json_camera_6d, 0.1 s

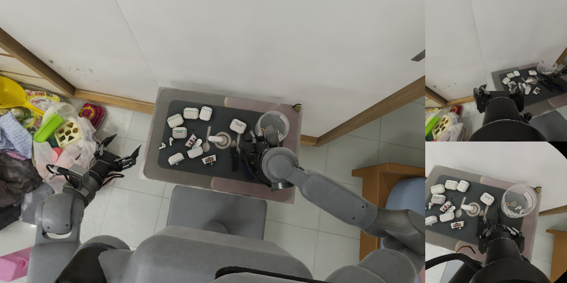R 167 46 986, -4 -5 100, 99 -13 3, 25. L -275 -2 854, 31 -59 74, 92 39 -8, 88. Camera 1023, 0 -21 -98
{"right": {"position": [0.167, 0.046, 0.986], "rotation": [-0.129, -0.990, -0.051, 0.991, -0.131, 0.034], "gripper": 0.025}, "left": {"position": [-0.275, -0.002, 0.854], "rotation": [0.243, -0.703, -0.668, 0.918, 0.390, -0.077], "gripper": 0.088}}

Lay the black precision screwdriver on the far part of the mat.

{"right": {"position": [0.168, 0.047, 0.988], "rotation": [-0.129, -0.990, -0.049, 0.991, -0.130, 0.031], "gripper": 0.024}, "left": {"position": [-0.275, -0.002, 0.854], "rotation": [0.243, -0.703, -0.668, 0.918, 0.390, -0.077], "gripper": 0.088}}
